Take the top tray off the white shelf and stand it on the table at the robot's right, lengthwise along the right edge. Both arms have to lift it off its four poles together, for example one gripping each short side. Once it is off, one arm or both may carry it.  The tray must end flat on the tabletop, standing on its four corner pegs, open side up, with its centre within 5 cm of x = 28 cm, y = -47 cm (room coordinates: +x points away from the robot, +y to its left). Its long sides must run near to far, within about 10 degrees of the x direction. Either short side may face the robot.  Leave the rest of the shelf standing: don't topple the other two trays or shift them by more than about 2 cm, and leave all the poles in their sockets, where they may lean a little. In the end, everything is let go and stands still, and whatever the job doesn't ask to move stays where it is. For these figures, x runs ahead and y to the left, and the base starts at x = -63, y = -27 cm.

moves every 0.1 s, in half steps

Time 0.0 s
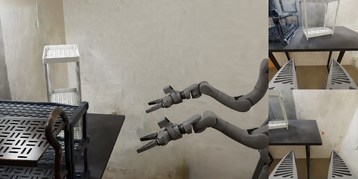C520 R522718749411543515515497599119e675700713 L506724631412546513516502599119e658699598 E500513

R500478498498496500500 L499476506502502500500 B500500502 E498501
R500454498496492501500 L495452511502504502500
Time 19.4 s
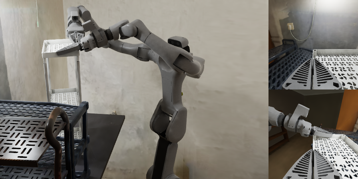C520 R425590660521537409403497476003e447613777 L407591622407530478478500597004e561589613 E500513

R498462503 L500454503
R498460503e507458490 L500454503e501462523
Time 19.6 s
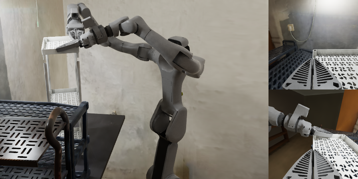C520 R425587660521537409403497476003e447611775 L407588622407530478478500597004e561588615 E500513

R499478504e507470500 L500470503e503472517
R501482506 L502478504
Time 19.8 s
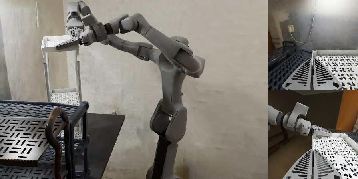C520 R425585660521537410403499477003e448608775 L407585622407530478478501597004e561584616 E500513

R500494503 L500494503
hold
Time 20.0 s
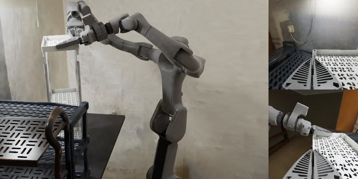C520 R425584660521537410403499477003e448608775 L407584622407530478478501597004e561584616 E500513

hold
B499504494
B495507488
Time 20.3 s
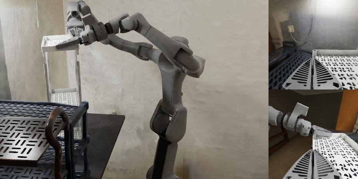C520 R425584660521537410403499477003e448607775 L407584622407530479478501598004e561584616 E500513

B492511483
B489514481
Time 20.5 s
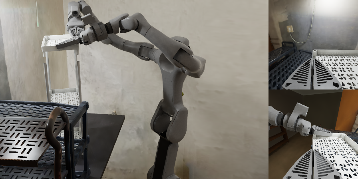C520 R426584661519537409402499479003e450607776 L407584623407530480479501598004e561584615 E500513

B487516481
B486516481
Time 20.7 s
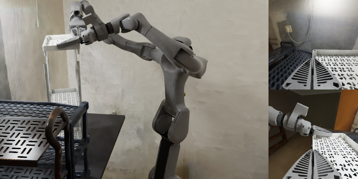C520 R427584662517537409402499481003e454607776 L408584625406530482481501598004e562584614 E500513

B485517480
B485517480
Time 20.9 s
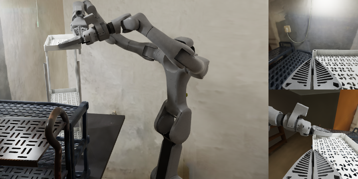C520 R429584663516537409402499483003e459607777 L409584627406530484483501599004e563584612 E500513

B485517480
B485517480
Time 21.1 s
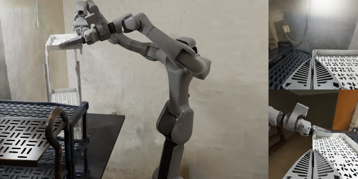C520 R431584664514537408401499484003e462607777 L410584628406530485485501599004e564584611 E500513

B485517480
B485517480
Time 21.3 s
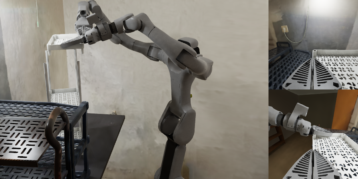C520 R433584666512537408401499487003e467607778 L412584630405530488487501599004e565584609 E500513

B485516481
B485516481
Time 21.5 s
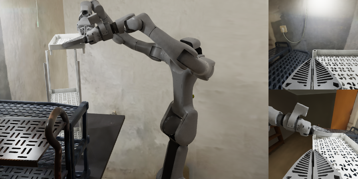C520 R435584667511537408401499488003e471607778 L413584631405530489489501599004e565584608 E500513

B485516481
B485517480
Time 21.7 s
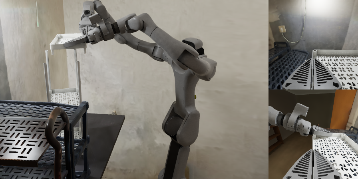C520 R438584668508537408400499490003e476607779 L415584633405530491491501600004e567584606 E500513

B485517480
B485517480
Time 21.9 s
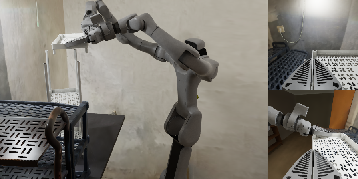C520 R440584669507537407400499492003e480607779 L416584634405530493493501600004e567584605 E500513

B485517480
B485517480
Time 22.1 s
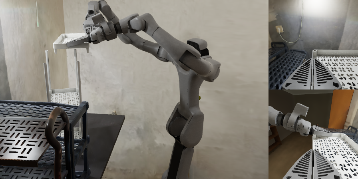C520 R442584670505537407400499494003e484607779 L418584636405530495495501600004e568584603 E500513

B485517480
B485517480
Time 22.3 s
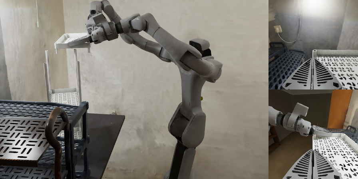C520 R444584671503537407400499496003e489607779 L419584637405530497497501600004e569584601 E500513

B485517480
B485516481
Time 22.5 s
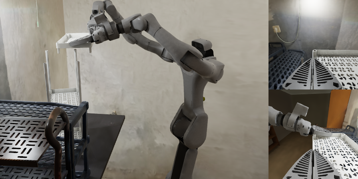C520 R446584672501537407400499499003e493607779 L421584638405530499499501600004e570584600 E500513

B485516481
B485516481
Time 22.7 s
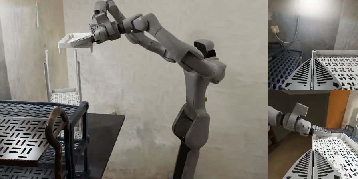C520 R448584672500537407400499500003e496607779 L422584639405530500501501600004e571584599 E500513

B485516480
B485517480
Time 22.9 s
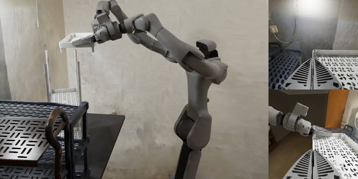C520 R450584673497537407400499502003e502607779 L424584641405530503503501600004e571584597 E500513

B485517480
B485517480
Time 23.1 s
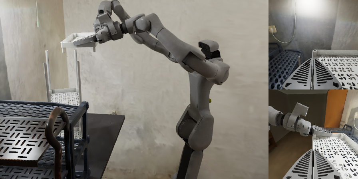C520 R452584674496537407400499504003e505607779 L425584642405530504505501600004e572584595 E500513

B485517480
B485517480
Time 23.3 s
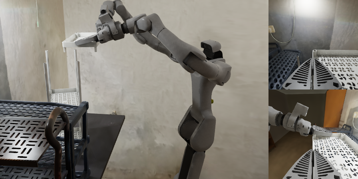C520 R455584675494537407400499506003e510607778 L427584644405530507507501600004e573584593 E500513

B485516480
B484516480
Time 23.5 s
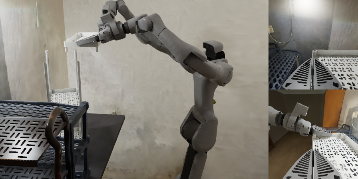C520 R457584675492537408400499508003e515607778 L428584645405530509509501600004e573584592 E500513

B484516481
B484516481
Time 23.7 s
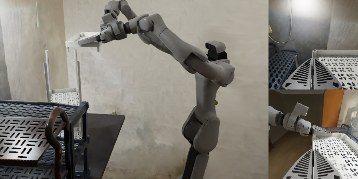C520 R459584676490537408401499510003e518607777 L430584646405530510511501599004e574584590 E500513

B485517481
B485517480
